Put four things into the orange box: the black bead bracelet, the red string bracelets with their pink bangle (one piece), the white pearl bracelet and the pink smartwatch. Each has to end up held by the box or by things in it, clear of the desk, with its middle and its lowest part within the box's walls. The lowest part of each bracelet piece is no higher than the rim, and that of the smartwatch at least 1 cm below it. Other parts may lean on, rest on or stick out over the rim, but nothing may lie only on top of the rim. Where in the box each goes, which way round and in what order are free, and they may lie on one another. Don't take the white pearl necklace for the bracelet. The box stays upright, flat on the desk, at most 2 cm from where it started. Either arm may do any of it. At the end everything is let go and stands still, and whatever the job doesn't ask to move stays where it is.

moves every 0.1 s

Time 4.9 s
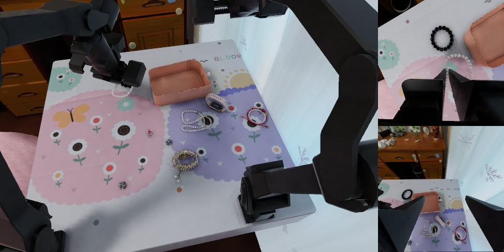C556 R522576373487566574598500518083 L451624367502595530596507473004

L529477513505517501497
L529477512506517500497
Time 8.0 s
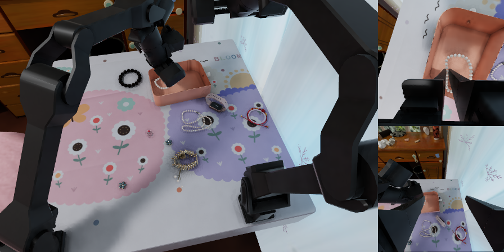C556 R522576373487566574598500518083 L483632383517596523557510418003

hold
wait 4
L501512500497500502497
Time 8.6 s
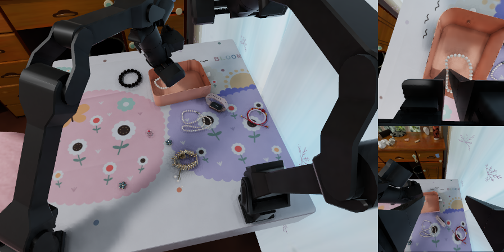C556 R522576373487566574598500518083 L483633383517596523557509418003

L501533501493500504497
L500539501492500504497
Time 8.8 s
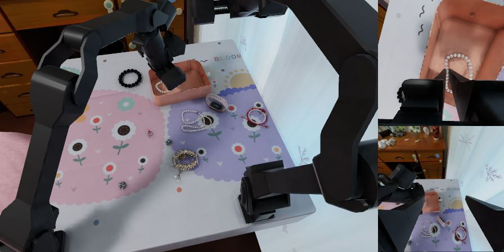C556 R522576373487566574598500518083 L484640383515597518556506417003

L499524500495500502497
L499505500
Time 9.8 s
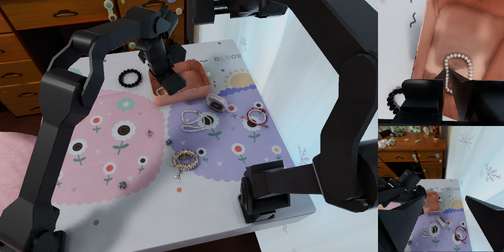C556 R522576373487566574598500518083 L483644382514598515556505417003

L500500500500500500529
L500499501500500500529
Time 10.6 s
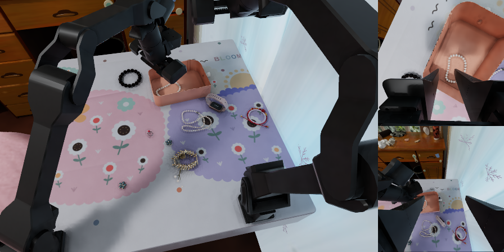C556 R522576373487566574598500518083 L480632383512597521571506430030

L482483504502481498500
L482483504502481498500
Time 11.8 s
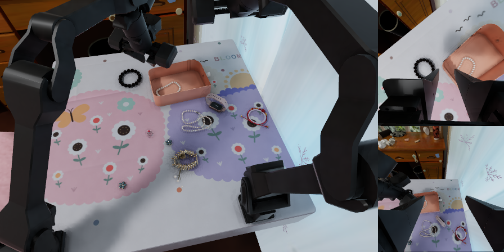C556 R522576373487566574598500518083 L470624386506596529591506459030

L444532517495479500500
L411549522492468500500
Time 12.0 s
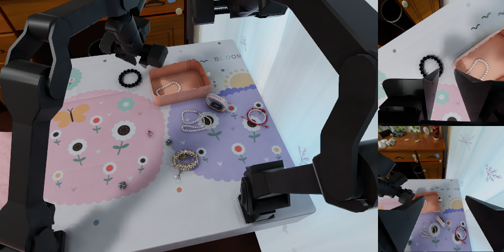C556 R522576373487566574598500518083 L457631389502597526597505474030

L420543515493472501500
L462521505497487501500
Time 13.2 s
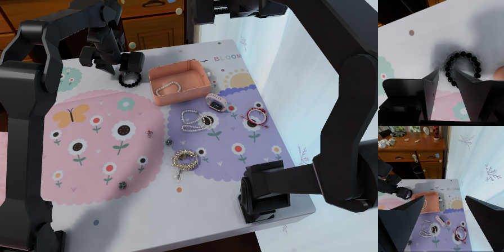C556 R522576373487566574598500518083 L442643392497598522599505488030

L502511502500505500500
L501503500
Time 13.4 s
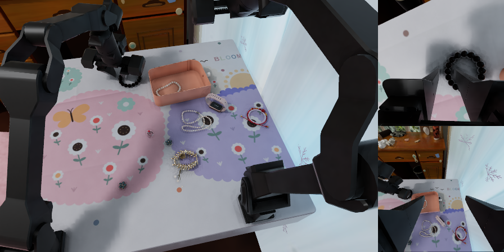C556 R522576373487566574598500518083 L442645392498598522599505484030

hold
hold
hold
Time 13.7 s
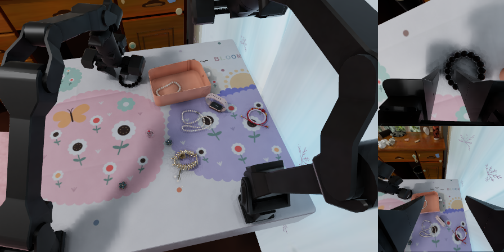C556 R522576373487566574598500518083 L442644392498598522599505485030

L500500500500499500470
L500500500500500500470
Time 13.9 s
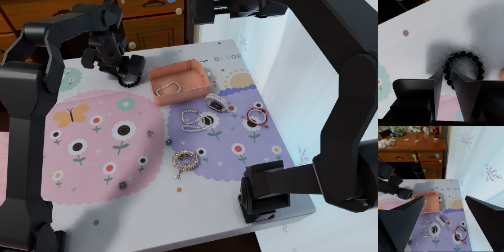C556 R522576373487566574598500518083 L443644392498598522599505485014

L500500500500500500484
L500501500500500500490
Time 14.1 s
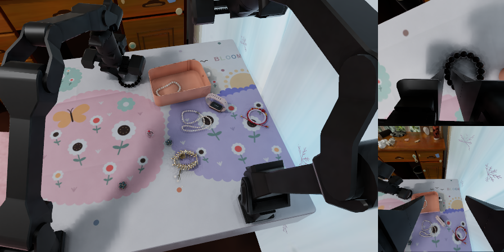C556 R522576373487566574598500518083 L443644392498598522599505485011

L500500500500500500490
L500499500500500500490
L500491500
L499480500
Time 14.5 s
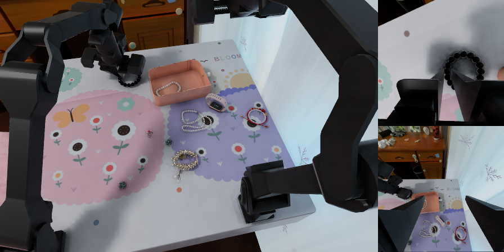C556 R522576373487566574598500518083 L443642392498598521599505485011

L509469497502503499490
L518463495505505499490
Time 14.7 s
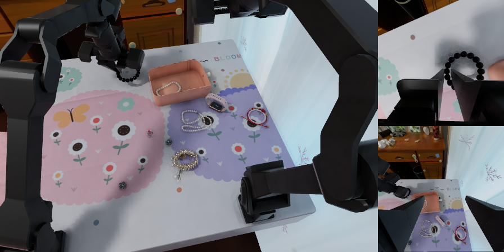C556 R522576373487566574598500518083 L444636392499597523599505484011

L528465493506506499490
L534470492506507498490
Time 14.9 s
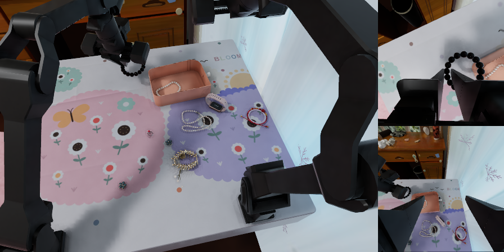C556 R522576373487566574598500518083 L450629391501596527598505479011

L536473491506507498490
L536473491506506499490
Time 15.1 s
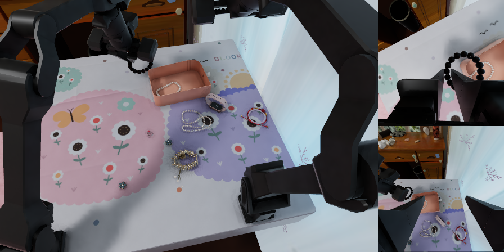C556 R522576373487566574598500518083 L458624389504595531596505474011

L536473491506506499490
L536473491506506498490
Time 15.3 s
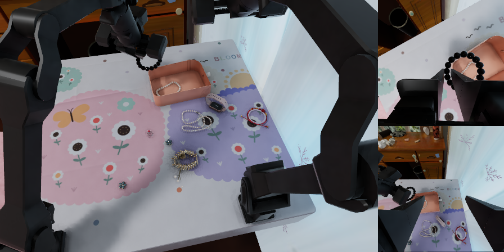C556 R522576373487566574598500518083 L465618387506594535595505470011

L522483494504504499490
L508493499
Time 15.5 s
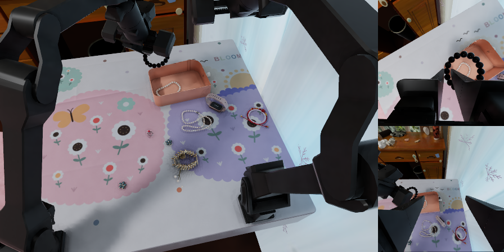C556 R522576373487566574598500518083 L469615387508593537595505468011

hold
hold
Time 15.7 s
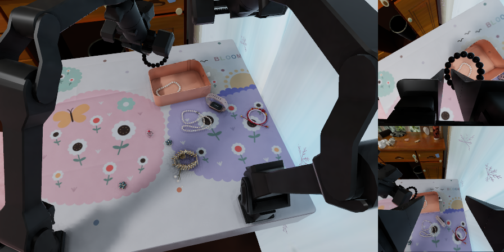C556 R522576373487566574598500518083 L469615387507593537595505468011

hold
hold
L509516500497506501490
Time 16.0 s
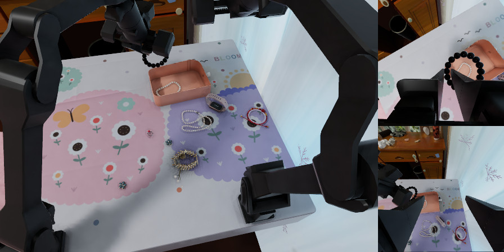C556 R522576373487566574598500518083 L469616387507593537594505468011

L530552498491519505490
L545582492487529509490
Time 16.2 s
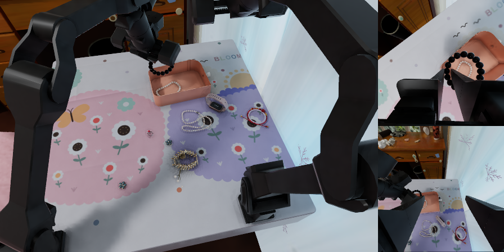C556 R522576373487566574598500518083 L476628386509595529588506454011

L540573488488526507490
L518535493494512503490
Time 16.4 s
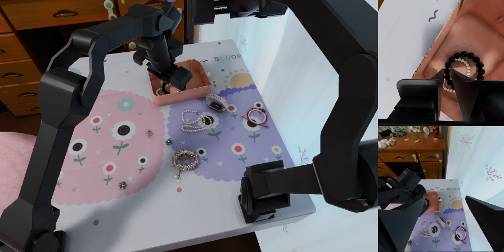C556 R522576373487566574598500518083 L483642383509598519579505439011

L503504500
L500498501
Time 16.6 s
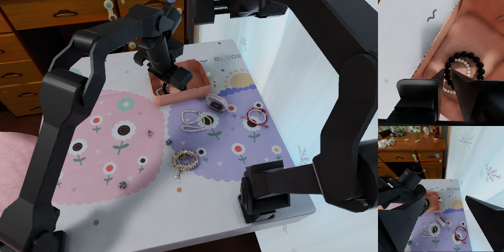C556 R522576373487566574598500518083 L483642383509598519579505439011

hold
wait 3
L499499500500500500518
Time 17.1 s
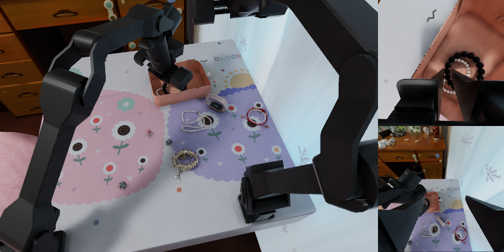C556 R522576373487566574598500518083 L483642383509598519579505439011

L500498500500501500518
L500490500500501500516
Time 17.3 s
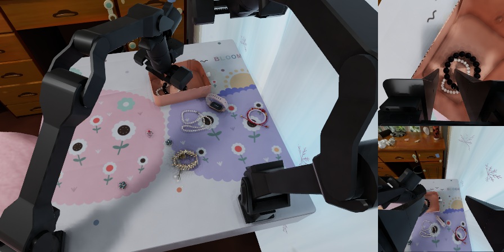C556 R522576373487566574598500518083 L483641383509598519579505438030

L500481499
L490468492500497500500
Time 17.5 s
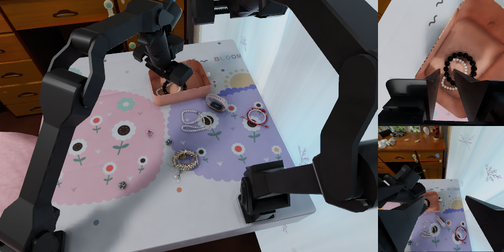C556 R522576373487566574598500518083 L483636383509598519579505438026

L480460485500494500500
L470462479500493500500
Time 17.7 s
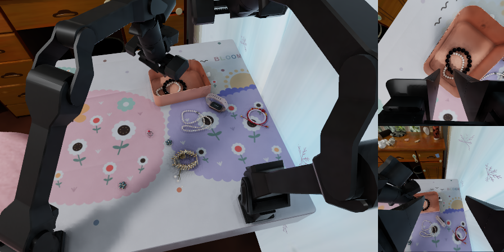C556 R522576373487566574598500518083 L479628380508598520581505442026

L464468476500493500500
L462471473500493500500
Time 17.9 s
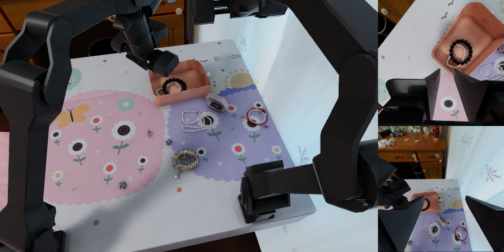C556 R522576373487566574598500518083 L471621375507598520584505446026

L463471473500492500500
L463471473500493500500
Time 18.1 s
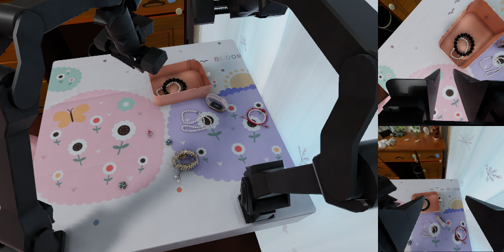C556 R522576373487566574598500518083 L464615369506598521587505451026

L463470473499493500500
L463471473499493500500
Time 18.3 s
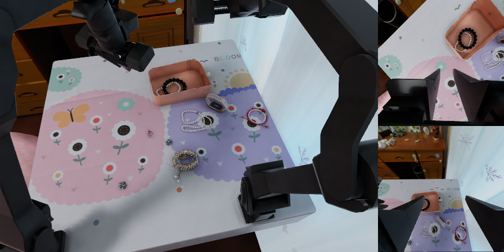C556 R522576373487566574598500518083 L456609364505598521589505455026

L463470473500493500500
L463470473500493500500
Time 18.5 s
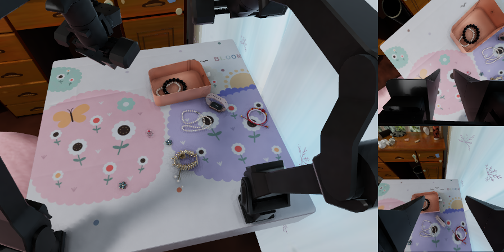C556 R522576373487566574598500518083 L449603359504598521591505460026

L463470473500493500500
L463470473500493500500
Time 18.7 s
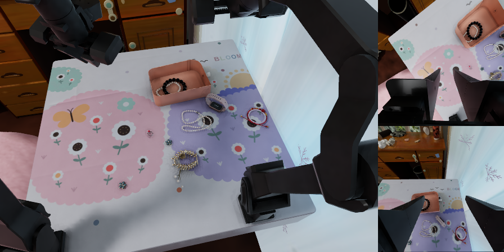C556 R522576373487566574598500518083 L442596354503598521593505464026

L463471472499493500500
L478482483499496500500
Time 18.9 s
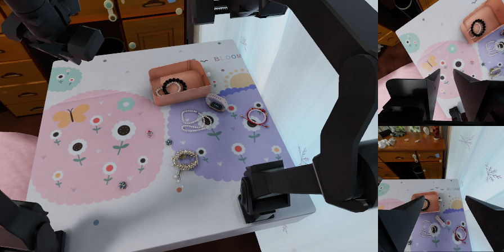C556 R522576373487566574598500518083 L435591349502598521595505469026

L493493495
hold
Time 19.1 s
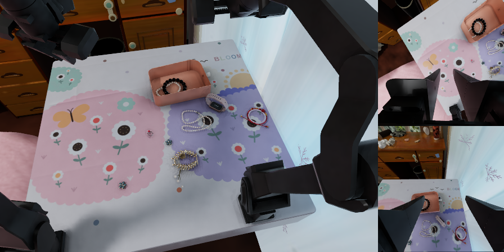C556 R522576373487566574598500518083 L434590348502598521595505469026

hold
hold
R502506501498502501500
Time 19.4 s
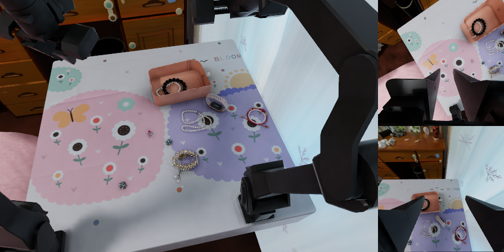C556 R522576373487566574598500518083 L434590348502598521595505469026

R507522503493507503500
R515543504486514505500
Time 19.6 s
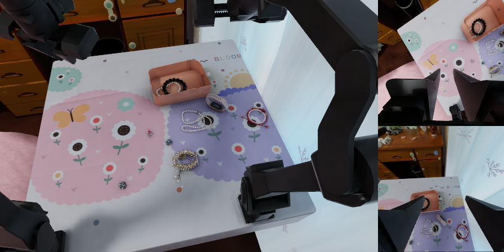C556 R524582373489570571599504512083 L434590348502598521595505469026

R522563502480521507500
R528574497477527508500
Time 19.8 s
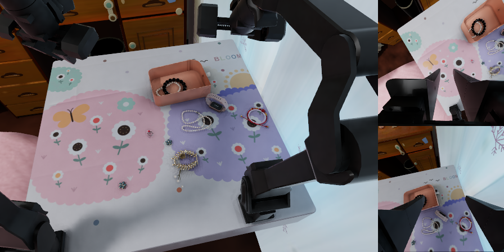C556 R529595373496579561599509494083 L434590348502598521595505469026

R532581488476532507500
R532581479476534506500
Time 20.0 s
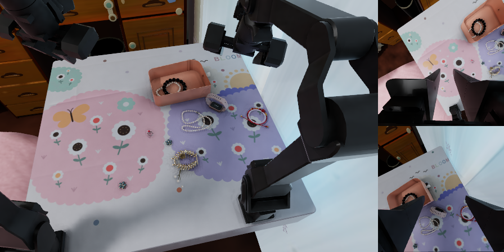C556 R535611370505588546595510470083 L434590348502598521595505469026

R531576471476534504500
R529567467478531502500
